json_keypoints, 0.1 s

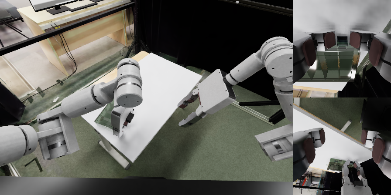R 460 -189 93, 4 42 -91, -100 9 -1, 101. L 416 128 14, 7 16 -98, -92 40 0, 25. Base. Head 0 50. Camera 60 -1 717, 64 0 -77, 2 -100 1
{"right": {"points": [455.2, -239.2, 201.7, 520.7, -194.1, 93.4, 400.2, -182.9, 92.7]}, "left": {"points": [408.2, 108.2, 131.8, 395.5, 136.8, 13.8, 436.8, 118.8, 13.6]}, "base": [0.0, 0.0, 0.000], "head": [0.000, 0.872]}

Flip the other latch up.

{"right": {"points": [455.0, -239.1, 201.8, 520.7, -194.1, 93.5, 400.2, -182.8, 92.7]}, "left": {"points": [407.9, 108.9, 131.5, 395.7, 137.4, 13.5, 435.9, 120.0, 13.3]}, "head": [0.000, 0.870]}
